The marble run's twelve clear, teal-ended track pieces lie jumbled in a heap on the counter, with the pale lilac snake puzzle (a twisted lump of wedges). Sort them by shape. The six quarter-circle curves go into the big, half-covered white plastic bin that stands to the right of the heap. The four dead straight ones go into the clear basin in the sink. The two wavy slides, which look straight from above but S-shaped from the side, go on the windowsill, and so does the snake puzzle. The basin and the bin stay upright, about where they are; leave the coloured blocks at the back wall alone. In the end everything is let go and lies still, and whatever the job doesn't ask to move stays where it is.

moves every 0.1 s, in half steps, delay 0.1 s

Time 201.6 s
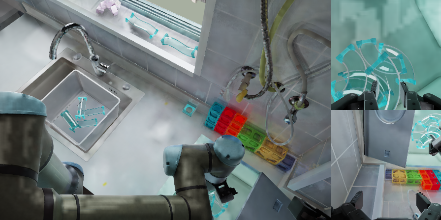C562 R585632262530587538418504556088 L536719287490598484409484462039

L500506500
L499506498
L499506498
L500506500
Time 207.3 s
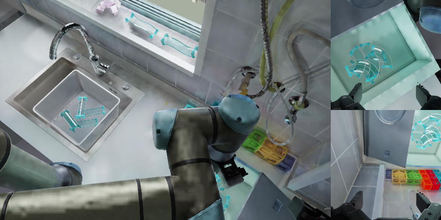C562 R585632262530587538418504556088 L531676291490598484409484462087

hold
hold
hold
hold
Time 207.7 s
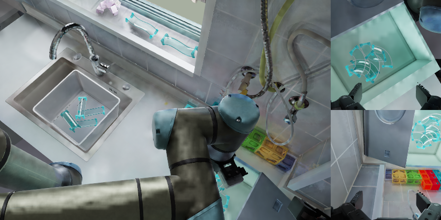C562 R585632262530587538418504556088 L531676291490598484409484462087

hold
hold
hold
hold
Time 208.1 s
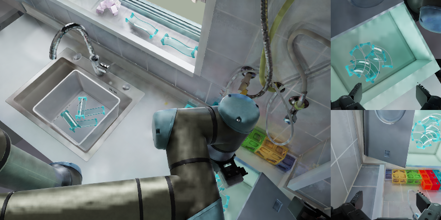C562 R585632262530587538418504556088 L531676291490598484409484462087

hold
hold
hold
hold
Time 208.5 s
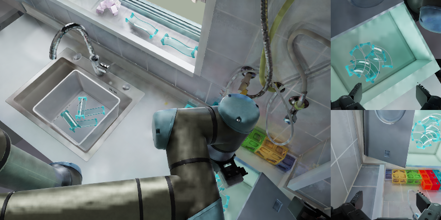C562 R585632262530587538418504556088 L531676291490598484409484462087

done
